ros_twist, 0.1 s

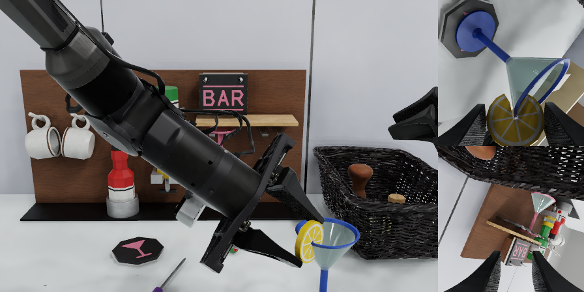R 451 -250 200, 61 68 -41, -79 49 -37, 27. L 255 -68 123, -2 -79 -61, 52 -53 68, 47. Camera -185 29 355, 96 -2 -28, -2 -100 0

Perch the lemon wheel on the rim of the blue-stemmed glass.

right_twist: {linear: {x: 0.000, y: 0.000, z: 0.000}, angular: {x: 0.00, y: 0.00, z: 0.00}}
right_gripper: {position: 0.028}
left_twist: {linear: {x: 0.002, y: 0.002, z: 0.005}, angular: {x: 0.00, y: 0.00, z: 0.00}}
left_gripper: {position: 0.045}
